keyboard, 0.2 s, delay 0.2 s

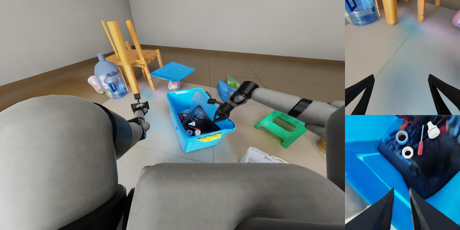R 266 462 405, -36 93 -6, 52 25 82, 25. L -283 545 657, -24 47 85, 96 0 27, 89. Base. Camera 751, -1 71 70, 100 1 0

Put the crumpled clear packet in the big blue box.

R> d20 r12 s19 k1 q2 z14
